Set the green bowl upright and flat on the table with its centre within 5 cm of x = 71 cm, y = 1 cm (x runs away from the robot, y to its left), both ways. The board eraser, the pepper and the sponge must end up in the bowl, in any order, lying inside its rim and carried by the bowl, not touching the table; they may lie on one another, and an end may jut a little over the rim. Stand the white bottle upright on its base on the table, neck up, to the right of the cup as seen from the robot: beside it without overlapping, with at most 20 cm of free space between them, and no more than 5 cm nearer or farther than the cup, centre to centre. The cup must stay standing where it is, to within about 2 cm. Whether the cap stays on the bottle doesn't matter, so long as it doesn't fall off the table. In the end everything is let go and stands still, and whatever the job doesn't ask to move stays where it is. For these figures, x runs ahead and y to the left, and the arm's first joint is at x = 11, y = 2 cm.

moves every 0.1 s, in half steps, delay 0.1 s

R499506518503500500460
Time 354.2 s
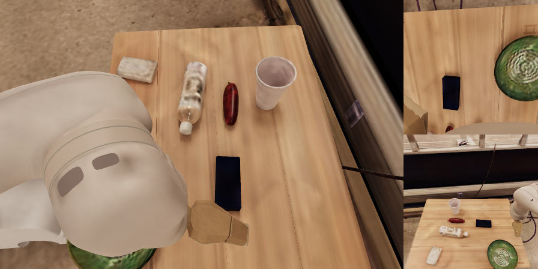C562 R488620266509599491400509499209e392519246

R500510535506502500460
R497522574511502502460
R497532603516502504460
R498538626519502503460
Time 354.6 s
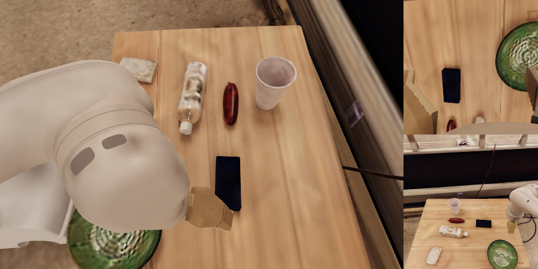C562 R488623275509600496400509502157e394520246

R497540636521502503460
R496542640521502503467
R494542639521502503481
R494542639521502503493
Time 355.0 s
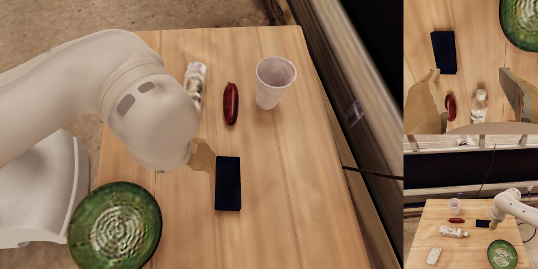C562 R488630302508599510400507507105e402524248

R494542639521502503500
R494544639521502503500
R494544639520502505500
R492544629519502503500
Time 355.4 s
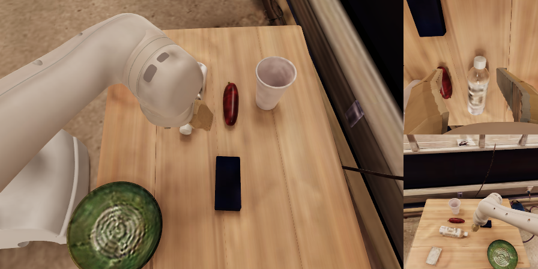C562 R488638329506597525401504512101e414530252

R493544619517500502500
R494544592514500502500
R495542577511500502500
R496536548506500503500
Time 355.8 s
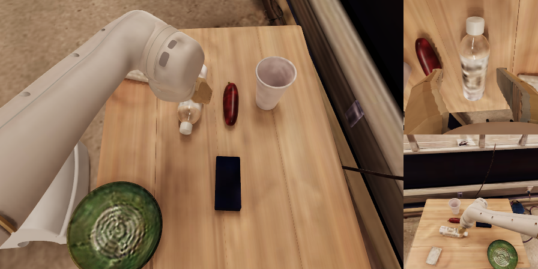C562 R488646350506593536401501514101e425537256

R496530531504498501500
R496518513
R497510503
hold
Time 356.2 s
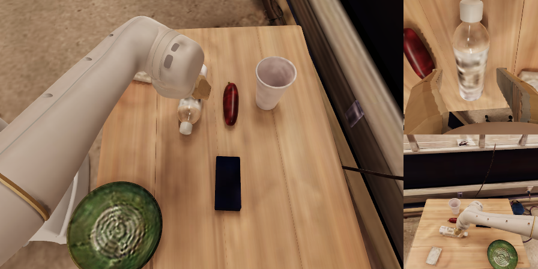C562 R487650356505592538401500513101e429541258

hold
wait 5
R499512504
R500524508
R499544516499500501500
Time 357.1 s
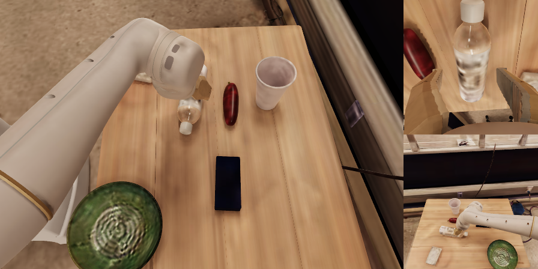C562 R487652356506592538401500514101e431542259

R499558521
R497556524
R497548521
R498534514
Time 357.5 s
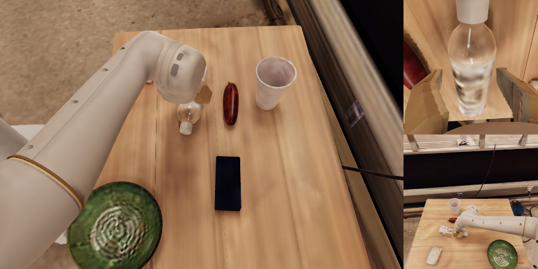C562 R488662360505592538401500514101e436547261

R499526510
R499514504
R499504501
hold
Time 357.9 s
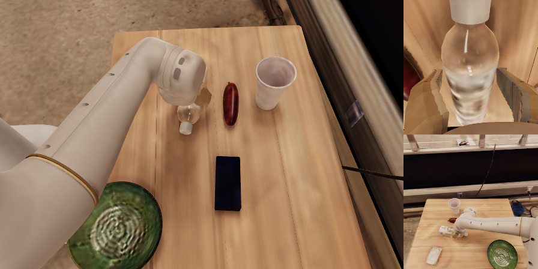C562 R488666362505592538401500513101e439550263

hold
R500500500500502500460
R500500500500502500460
R500500500500500500460
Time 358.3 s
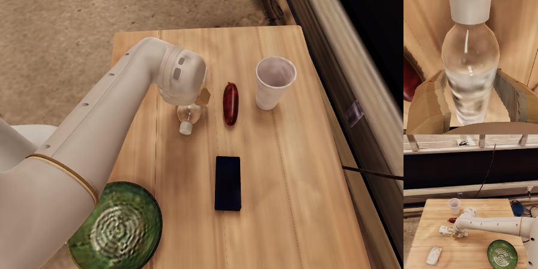C562 R488666362505592538401500514078e439550263

R500498500500500500460
R500498500500500500460
R500500500500500500460
R500500500500500500460
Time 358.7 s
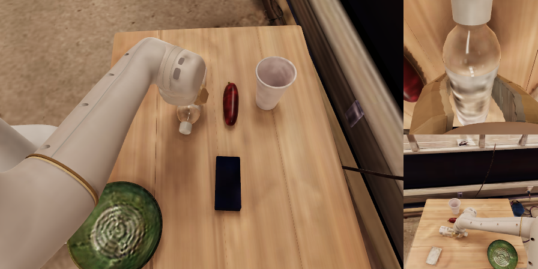C562 R488666362505592538401500514068e439550263

R500482500499498499490
R500464500496496499490
R503426497490492493490
R508398497485488489490
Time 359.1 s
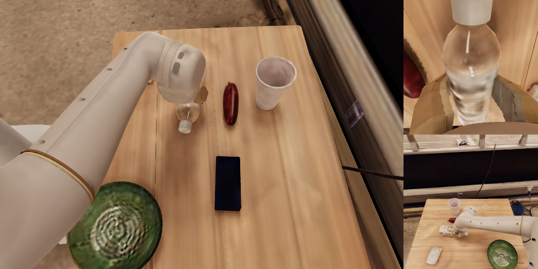C562 R488662361505593535401501512068e437546264

R525390485475480483490
R540396471467474477490
R555420458461472475490
R564446448458472472490
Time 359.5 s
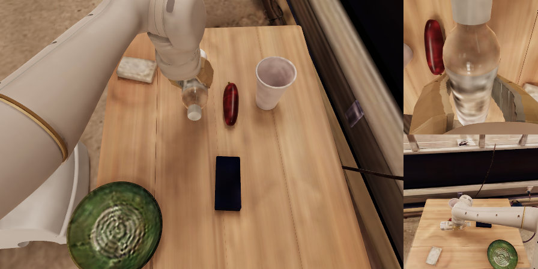C562 R493644355513598517401514495068e433533269

R567468442458470472490
R567476442458468475490
R566482441458470475490
R564482442458470475490
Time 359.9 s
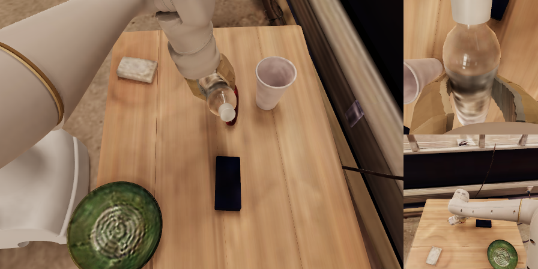C562 R507638342531595492409526467067e433526275

R563482441456470473490
R566482441456470473490
R564482439457470476490
R564482439457470476490
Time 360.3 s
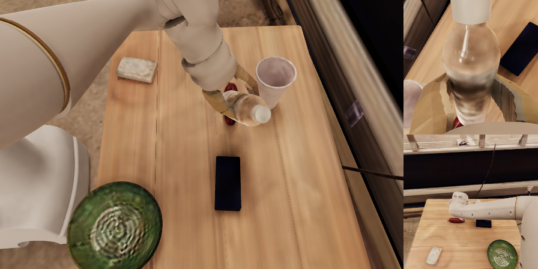C562 R521634329552581473425528440067e435524280

R564482439456470473490
R563484438458470475490
R560492438458472478490
R557500441460472479490
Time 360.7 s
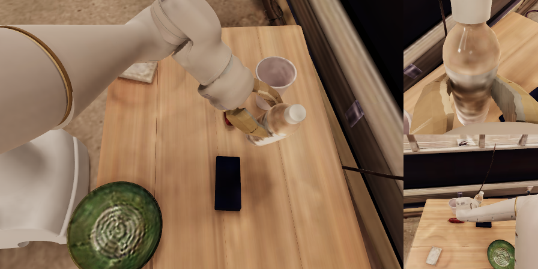C562 R536630316572560465446518418067e437524281

R549524453465476482490
R539544457471480484490
R523560472481488491490
R512566481490494496490
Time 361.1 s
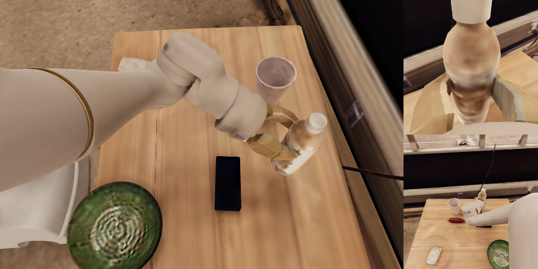C562 R546634307585541466461504408067e442530282

R505550494
R501536496
R501516499
R501506499
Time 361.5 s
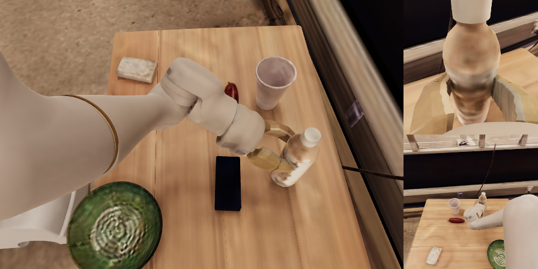C562 R547643306586539467464501407067e446536282

hold
hold
R500502500
R500508500
R500512500
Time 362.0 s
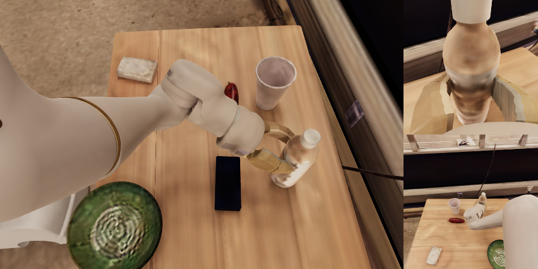C562 R547643305586539467463501407067e447537282

R500510500
R500508500
R500510500
R500512500
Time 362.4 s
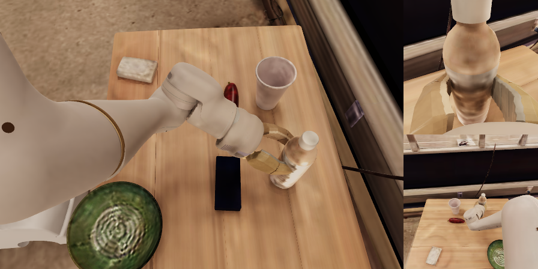C562 R547645305586539467463501407067e448539283

R500510500
R500508500
R501510499
R501512499
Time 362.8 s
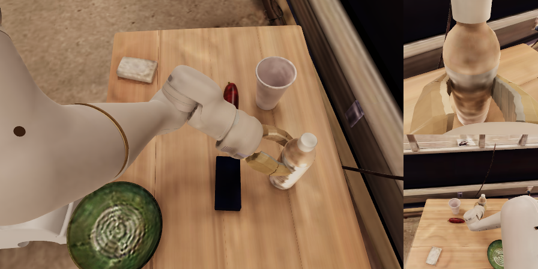C562 R547647305586539467463501407067e449540283

R500512500
R497514500
R500500500
R500500500500500500490
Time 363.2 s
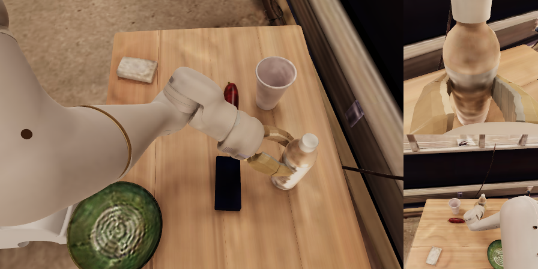C562 R548647305586538467463502407067e449541283

hold
hold
hold
hold
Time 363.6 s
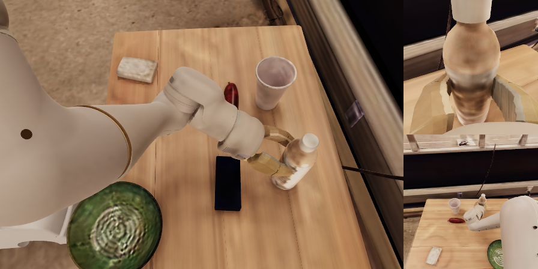C562 R548647305586538467463502407067e449541283

R497502500500500500540
R499502501500500500540
R500502500500500500540
R500500500500500500523
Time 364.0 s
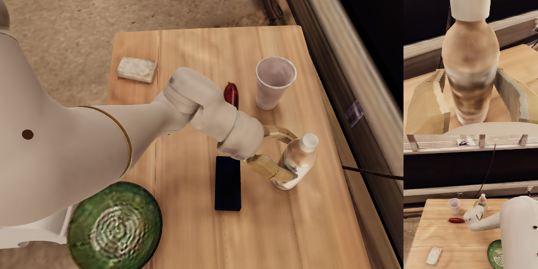C562 R548648305586538466463502407099e449541283

R500498500500500500509
hold
hold
hold
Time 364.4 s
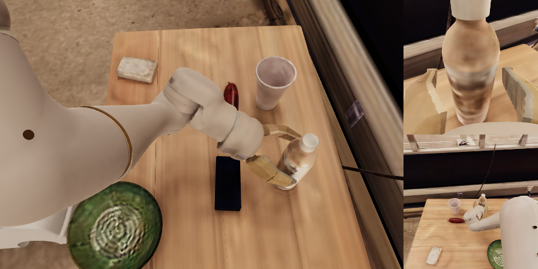C562 R548648305586538467463502407115e449541283

hold
R485492508
R469486513
R437472527
R414462532
R399466554505498510500
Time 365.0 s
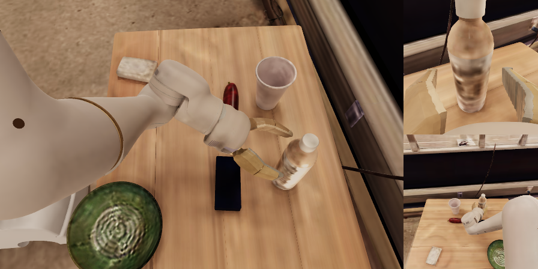C562 R538645309586538466463501407115e447537283

R395476569506496520500
R400488585508494527500
R405502592511494532500
R408508594513494536500
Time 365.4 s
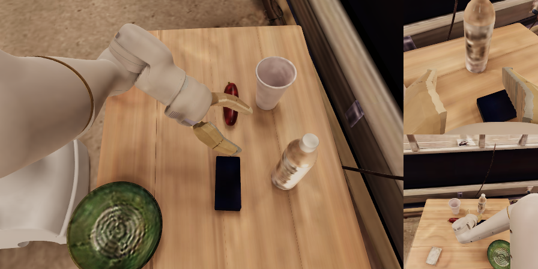C562 R517643322579553470464499407115e441529284

R409508596511494538500
R409508596513494536500
R409508598514494538500
R409510596513494536500
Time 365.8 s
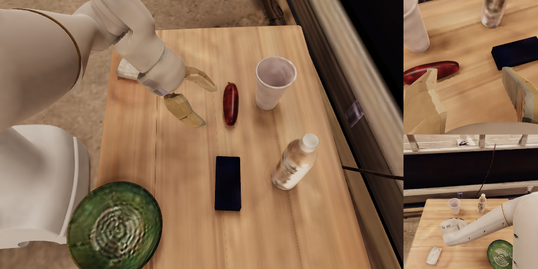C562 R496647341562575477468497405115e439525286

R409510598513494536500
R406512599514494538500
R408512597514494538500
R406514596513494539500
